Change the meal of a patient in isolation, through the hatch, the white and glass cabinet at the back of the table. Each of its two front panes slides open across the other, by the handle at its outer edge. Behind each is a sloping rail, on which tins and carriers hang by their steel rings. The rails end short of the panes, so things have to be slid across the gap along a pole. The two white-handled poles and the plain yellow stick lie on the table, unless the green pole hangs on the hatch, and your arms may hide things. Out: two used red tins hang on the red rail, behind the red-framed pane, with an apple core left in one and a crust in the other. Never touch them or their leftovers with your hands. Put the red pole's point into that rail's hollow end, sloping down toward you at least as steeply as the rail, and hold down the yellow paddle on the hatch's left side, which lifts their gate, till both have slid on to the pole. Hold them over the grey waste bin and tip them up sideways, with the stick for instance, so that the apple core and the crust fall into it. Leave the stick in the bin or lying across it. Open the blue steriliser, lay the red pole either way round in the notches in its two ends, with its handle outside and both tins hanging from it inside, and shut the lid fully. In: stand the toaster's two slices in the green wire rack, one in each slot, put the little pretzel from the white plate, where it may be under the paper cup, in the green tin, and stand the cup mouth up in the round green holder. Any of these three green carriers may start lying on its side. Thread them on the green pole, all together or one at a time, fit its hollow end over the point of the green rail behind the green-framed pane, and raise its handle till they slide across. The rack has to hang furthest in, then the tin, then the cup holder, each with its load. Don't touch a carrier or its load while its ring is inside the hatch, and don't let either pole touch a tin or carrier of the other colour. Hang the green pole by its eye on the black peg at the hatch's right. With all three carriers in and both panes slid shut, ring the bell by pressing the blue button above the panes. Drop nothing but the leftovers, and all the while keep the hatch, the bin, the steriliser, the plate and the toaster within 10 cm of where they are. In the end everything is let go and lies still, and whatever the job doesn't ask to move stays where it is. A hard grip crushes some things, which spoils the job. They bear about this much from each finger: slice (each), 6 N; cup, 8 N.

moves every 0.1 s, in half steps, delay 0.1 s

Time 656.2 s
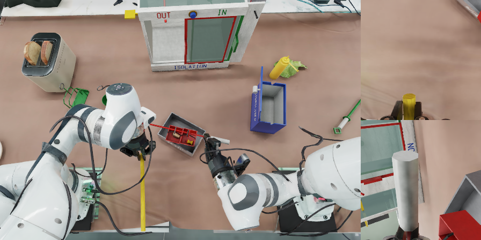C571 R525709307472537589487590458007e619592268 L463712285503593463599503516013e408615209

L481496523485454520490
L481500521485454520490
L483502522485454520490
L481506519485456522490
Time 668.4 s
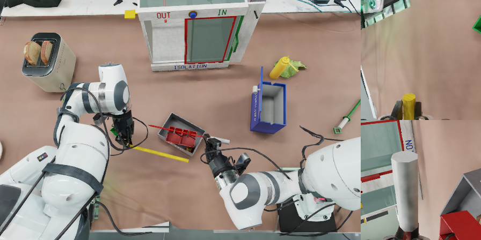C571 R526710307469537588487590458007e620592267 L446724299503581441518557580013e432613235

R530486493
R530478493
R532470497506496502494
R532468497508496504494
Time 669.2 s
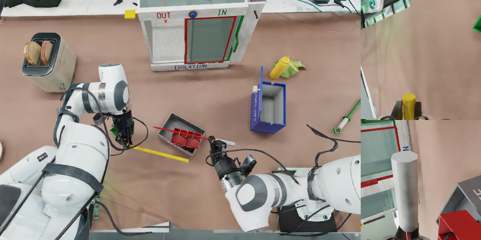C571 R531711305470539587488589456007e625591258 L446724299503581441518557580013e432613235

R514480504
R512484504
R512486502
R510482504506498502494
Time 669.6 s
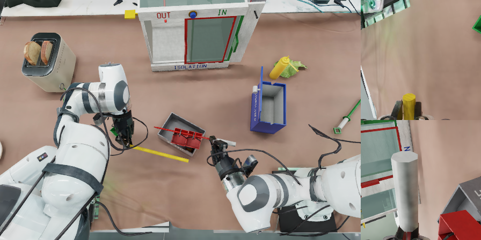C571 R532710305470539587488589456007e626591256 L446724299503581441518557580013e432613235

R506478506506498504494
R502478506506498504494
R498482504
R498488502
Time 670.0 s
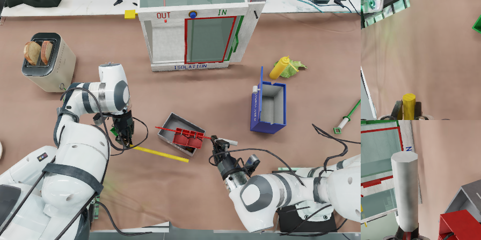C571 R533709305469538587488589457007e629591253 L446724299503581441518557580013e432613235

hold
R498504500
R500508500
R500508500
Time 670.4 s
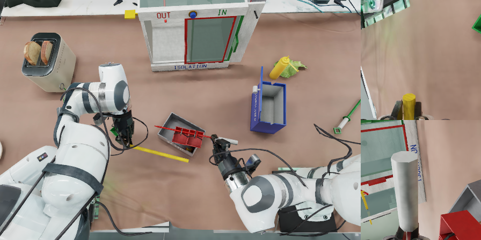C571 R533707305468536588487590459007e630591250 L446724300503581442518557580013e432613235

R500508500
R498508498
R498508498
R498508498
R498508498
R498508498
R524490497498504500494
R548474493498508500494
R546468495500506500494
R542426503506512502494 L482500502
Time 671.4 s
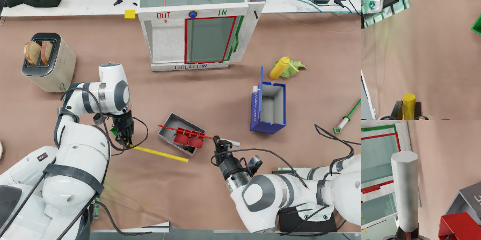C571 R535709305471540587486588455007e631591249 L446724300503581442517557580013e432613235

R538396513508520504494 L464500507
R532390517508520504494 L458498509
R525382521508524504494 L473502525506504494490
R521380523506528504494 L491506538514508488490
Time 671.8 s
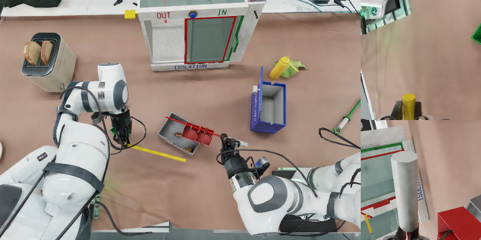C571 R542701305481541589479587456007e641592240 L443724301501581442516557580013e432613235

R519390523506528502494 L503508542518510489490
R517394522504530502494 L527510551524512487490
R521398523502532502494 L550512559528514483490
R521404523500530500494 L564512560529516481490
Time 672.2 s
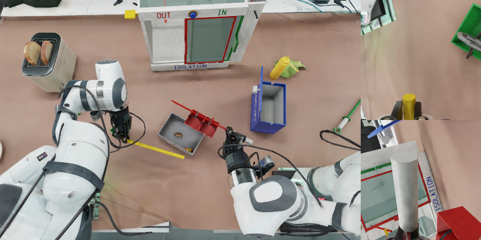C571 R544689308492540591470586459007e648593236 L443725306501585447521552583013e432613236

R523408523500532500494 L576516560531516479490
R525410523500532500494 L582520562533516479490
R525416521502532500494 L578520560531516481490
R523422523500532500494 L578520562533516481490
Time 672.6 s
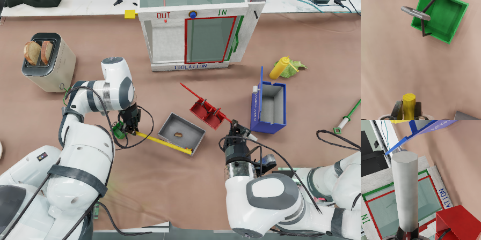C571 R547677311508541591459584465007e648593236 L453727316504592461532536588013e433614235

R523428525500534500494 L578518564533516481490
R521436525498534498494 L574516564531514481490e512514494
R521442525498534498494 L574516566531514479490e514514498
R517450522496536498494 L578516570531514479490
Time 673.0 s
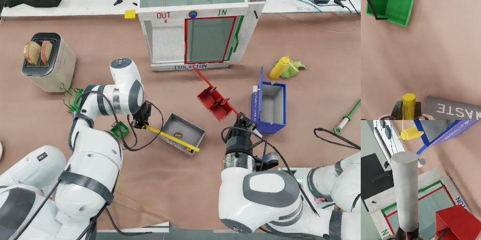C571 R551668314520541589451583473007e647593236 L462729323507596473540522589013e435617233

R513460518494534498494 L574514568529514479490
R513462522494540502494 L560526558524510483490
R515462524494546504494 L549536549518508485490
R519462527494550506494 L531546535512504488490
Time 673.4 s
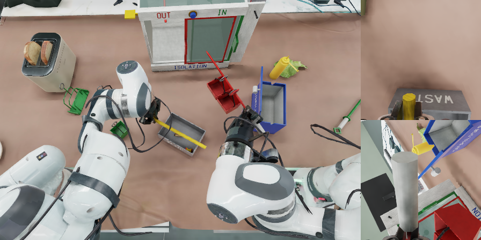C571 R555660317536542583445582483007e642592238 L473732332513598486549506587013e437619234

R517464528494554508494 L519550527508502492490
R517466528494554508494 L511540520506500492490
R517470528496554508494 L511530518504498492490
R515472528496554510494 L512518516504498492490
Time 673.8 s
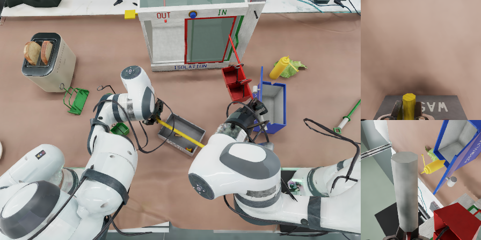C571 R560654321554543572439579499007e634591246 L474739333513598488551503586013e440621236

R515476528496554510494 L514512516504498492490
R517478528496554510494 L514508516506498492490
R517478528496554508494 L514506514506498492490
R517482528498554508494 L514504514506498492490
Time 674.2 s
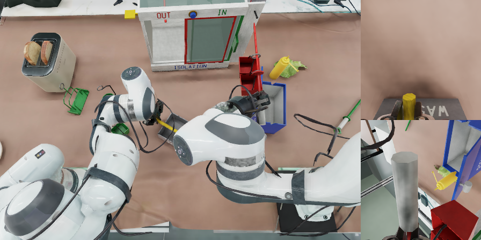C571 R564649325569545557437576516007e627590259 L474741334514598488551503586013e441622236

R517484528498554508494 L512504514504498492490
R517486528500554508494 L512502514504498492517
R519488531500556508494 L512502514504498492517
R521490531500556508494 L510502512504498494517
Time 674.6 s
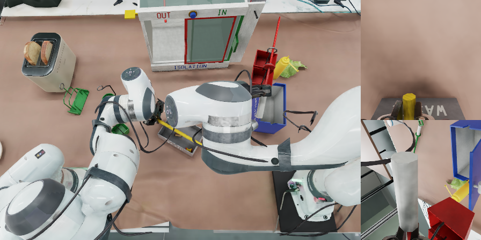C571 R568647329579547539440572535007e621592273 L475741334515598489551502586017e441622237

R521492529500556508494 L506500508502498496508
R521494527500556506494 L502500504
R521494525500556506494
R521496523502556506494 L496480502
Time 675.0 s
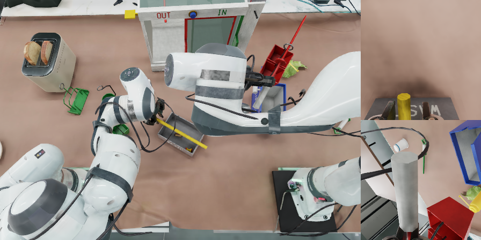C571 R571646333584550521447568551007e618595283 L476741336517598490550500587030e442623237

R519496523502554504494 L494460502
R519496523502554502494 L490434504
R519496525502554502494 L488414498
R519498525502554502494 L486398490
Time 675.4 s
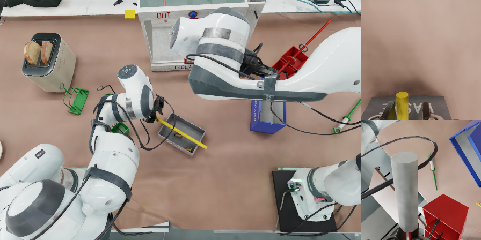C571 R576645337585552498463564567007e616599292 L476737338519598492549497587030e441622236

R519498525502554502494 L484394484496502504500
R513498518500540500494 L487418480494500506500
R515498518500540500494 L487450478492498506500
R517500518500544498494 L487478476492496506500
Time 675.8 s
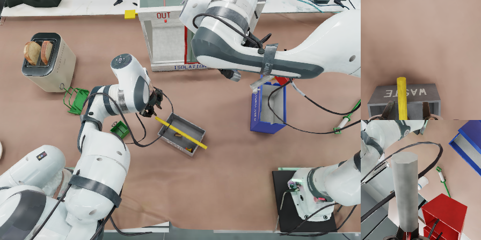C571 R579646341582554480479560577007e615602298 L475723340519598494551495586030e437620233

R521502521502550498494 L485492478492496506500
R525502527502554498494 L485494478492496506500
R527504529502556498494 L485494480492496506500
R527506529500556498494 L485494480492496506500
